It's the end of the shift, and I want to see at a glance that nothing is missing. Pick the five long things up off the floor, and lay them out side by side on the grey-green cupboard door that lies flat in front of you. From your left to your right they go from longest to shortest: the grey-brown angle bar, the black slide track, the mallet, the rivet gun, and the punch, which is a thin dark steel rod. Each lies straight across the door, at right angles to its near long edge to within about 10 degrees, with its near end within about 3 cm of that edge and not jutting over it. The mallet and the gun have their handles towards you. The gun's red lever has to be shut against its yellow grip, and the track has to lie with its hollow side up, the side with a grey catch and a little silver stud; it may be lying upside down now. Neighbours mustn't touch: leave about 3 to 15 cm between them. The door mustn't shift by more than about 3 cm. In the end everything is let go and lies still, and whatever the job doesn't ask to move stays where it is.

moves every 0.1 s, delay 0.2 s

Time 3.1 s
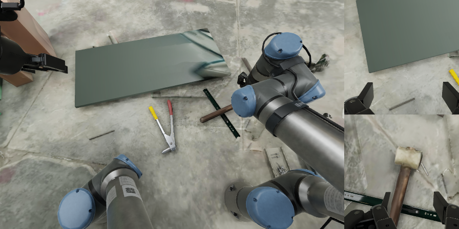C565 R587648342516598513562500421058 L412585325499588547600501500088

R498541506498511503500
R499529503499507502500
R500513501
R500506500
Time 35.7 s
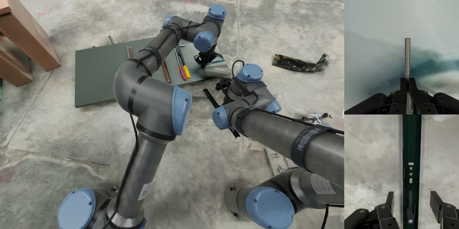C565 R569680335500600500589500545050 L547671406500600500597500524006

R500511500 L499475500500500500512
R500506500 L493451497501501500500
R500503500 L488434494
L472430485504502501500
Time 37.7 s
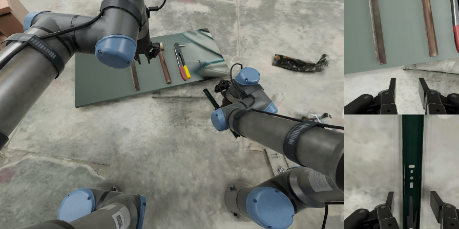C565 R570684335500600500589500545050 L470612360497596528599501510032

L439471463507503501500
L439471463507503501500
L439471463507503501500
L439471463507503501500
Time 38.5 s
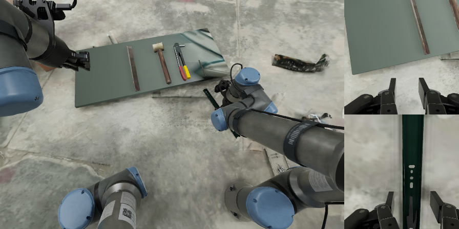C565 R570684335500600500589500545050 L425591333499590543600500503032

L475486485503501501500
L490493493
L496496497
L501498500
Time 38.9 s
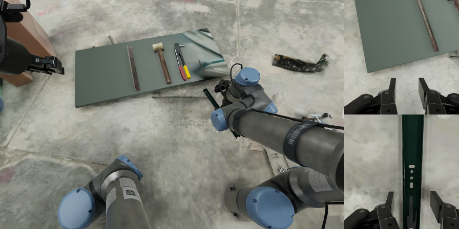C565 R570684335500600500589500545050 L413586325499588547600501500032

L500498500
hold
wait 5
R500500500500501500460
R500500500500501500460
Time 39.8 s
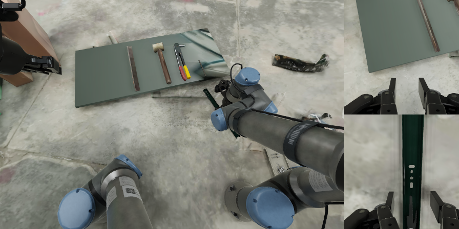C565 R570684335500600500589500545050 L412585325499588547600501500032

R500500500500501500460
R500500500500500500466
R500500500500500500476
R500500500500500500476
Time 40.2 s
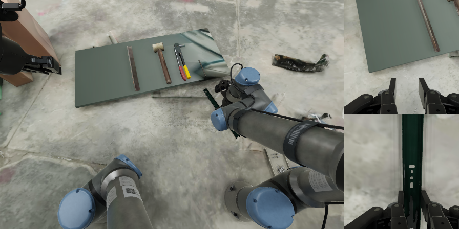C565 R570684335500600500590500544024 L412585325499588547600501500032

R499488500500500500476
R499476500
R494453504
R489440507
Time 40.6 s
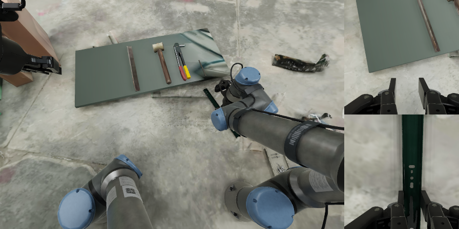C565 R569682335500600499590500544024 L412585325499588547600501500032

R475435517501501500490
R465442523500502500490
R451458533500503500490
R445470537500503500490
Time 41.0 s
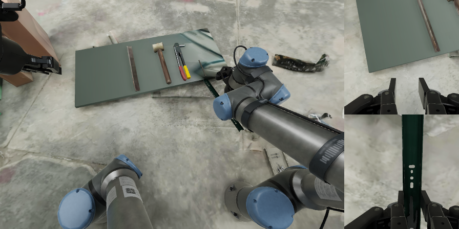C565 R566664338500600500590500544024 L412585325499588547600501500032

R439487539500503500490
R438494540500503500490
R438500541500504500490
R438500541500504500490
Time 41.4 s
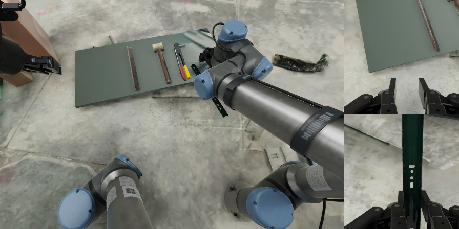C565 R544652353500600500592500540024 L412585325499588547600501500032

R438500541500504500490
R437501541499503500490
R437501541499503500490
R437501541499503500490
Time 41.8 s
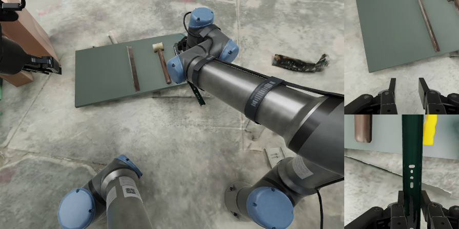C565 R521651368500600500593500535024 L412585325499588547600501500032

R437501541500504500490
R437501541500504500490
R437501541500504500490
R438501541500503500490
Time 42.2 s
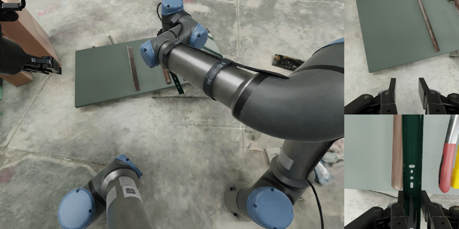C565 R498651384500600500595500531024 L412585325499588547600501500032

R439506540500503500490
R441510539500503500490
R453528530
R465541522499502499490
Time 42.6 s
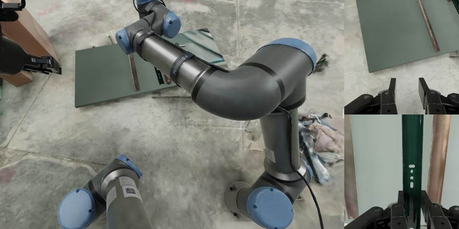C565 R475652399499600500596501527024 L412585325499588547600501500032

R482546510
R491539505
R498527500
R499520499
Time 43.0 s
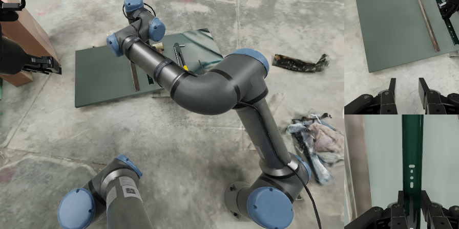C565 R463665407500600499597500525024 L412585325499588547600501500032

R500509499
R500505499
hold
hold
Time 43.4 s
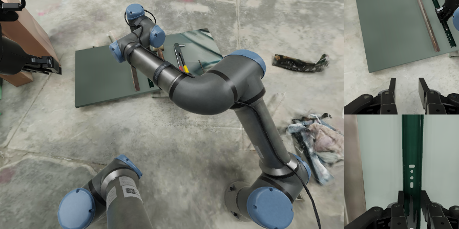C565 R463672407500600499597500525024 L412585325499588547600501500032

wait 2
R500500499500500500526
R500500500500500500526
R500488500500500500526
R500475500501500500519
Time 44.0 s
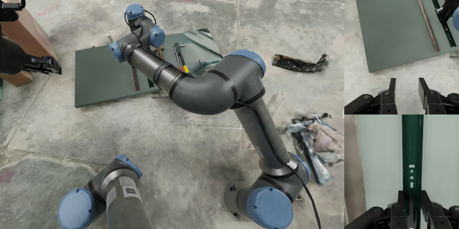C565 R463672407500600499597500525027 L412585325499588547600501500032

R506453496501500501507
R511438493
R524433485503501501500
R535439479504502501500
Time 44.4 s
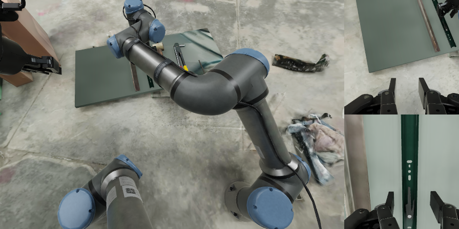C565 R464662406500600500597500525050 L412585325499588547600501500032

R547449471505503501500
R553457468505504502500
R558466465506504502500
R559468464507504502500
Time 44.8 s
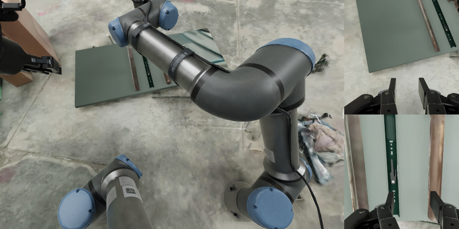C565 R477641398499600504597500523050 L412585325499588547600501500032

R559470464507503501500
R559470463507503501500
R559470464506503501500
R559471463506503502500
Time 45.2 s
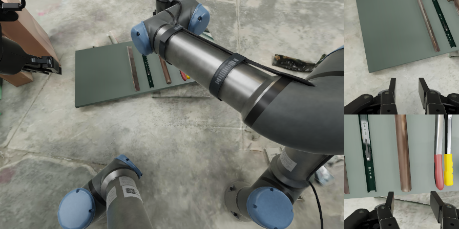C565 R498630384498599513598500518050 L412585325499588547600501500032

R559471464506504502500
R559470463507504501500
R559470463507504501500
R559471463506503501500
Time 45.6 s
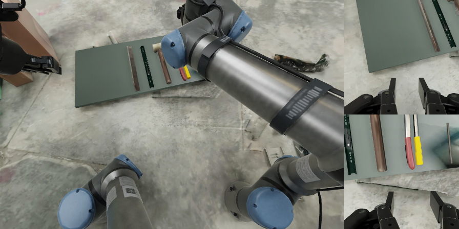C565 R520619371496598520599501514050 L412585325499588547600501500032

R559471463506503501500
R559471463506503501500
R560472463507503501500
R560472463506503501500
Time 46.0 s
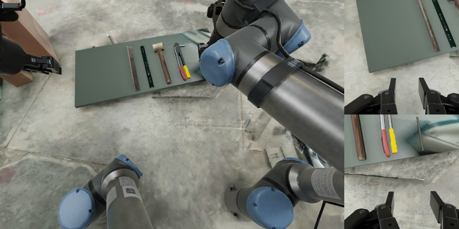C565 R541609357496596528600501510050 L412585325499588547600501500032

R559472463506503500500
R559472462506504500500
R559472462507504500500
R560472462506503500500
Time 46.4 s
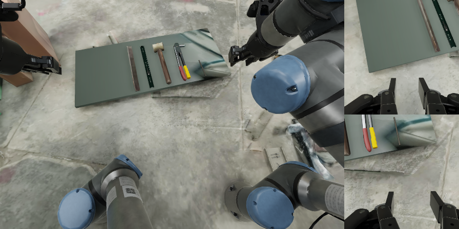C565 R563598344497593536600501506050 L412585325499588547600501500032

R553475467506502500500
R547479471505502500500
R532485479504502500500
R523490485
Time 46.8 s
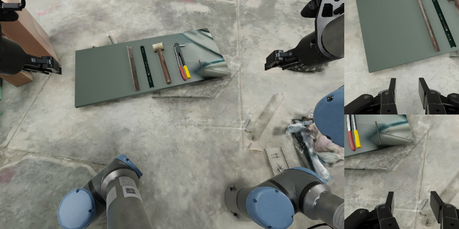C565 R583588331498590543600501502050 L412585325499588547600501500032

R510495493
R504498497
hold
hold
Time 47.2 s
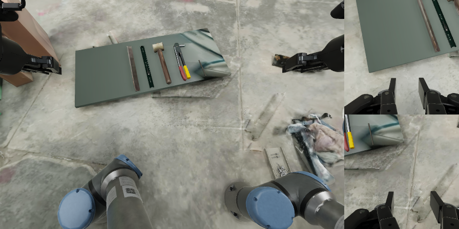C565 R591585326499589546600501501050 L412585325499588547600501500032

hold
hold
hold
hold
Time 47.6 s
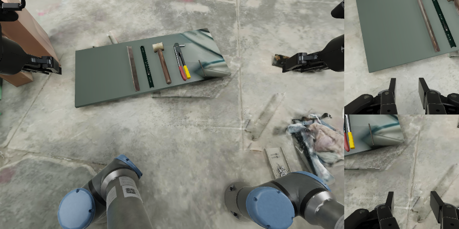C565 R591585326499589546600501501050 L412585325499588547600501500032

hold
hold
hold
hold
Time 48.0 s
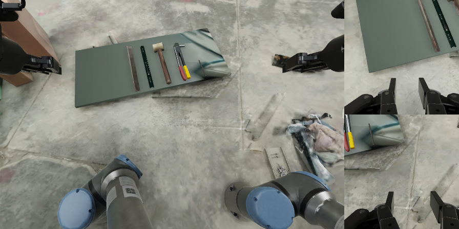C565 R591585326499589546600501501050 L412585325499588547600501500032

hold
hold
hold
hold
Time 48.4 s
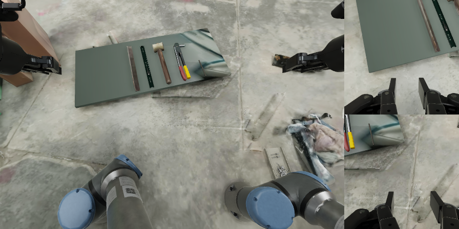C565 R591585326499589546600501501050 L412585325499588547600501500032

done
